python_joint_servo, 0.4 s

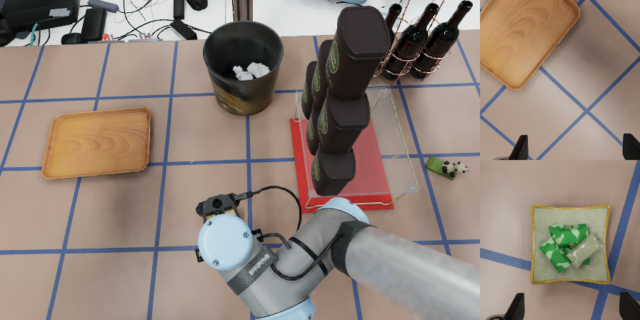R joints 131 -76 123 -145 -95 24, 306 48 60, 14 4 -99, 28 -96 0, 87. L joints -59 -79 -100 -91 89 77, 424 472 336, 0 0 -100, -72 -69 1, 87. Camera 183 1 804, 42 3 -91, -1 -100 -4
right.servo_j([2.286, -1.328, 2.138, -2.527, -1.658, 0.423])
right.gripper.move(0.087)
left.servo_j([-1.028, -1.370, -1.744, -1.586, 1.557, 1.340])
left.gripper.move(0.087)

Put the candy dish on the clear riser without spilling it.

right.servo_j([2.283, -1.279, 2.160, -2.594, -1.656, 0.419])
